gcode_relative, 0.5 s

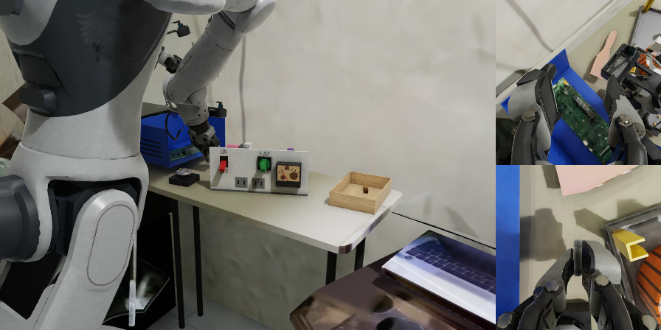R 409 97 45, 45 7 -89, 16 -99 0, 7. L 454 207 273, 62 -54 -57, -66 -75 0, 43. Camera -517 -756 445, 75 58 -32, 61 -79 0

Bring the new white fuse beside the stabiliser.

T1 G91 G1 X0.1 Y1.4 Z-17.3 A0.0 B0.1 C0.0 S0.0
T2 G91 G1 X0.0 Y0.0 Z0.0 A0.0 B0.0 C0.0 S44.3
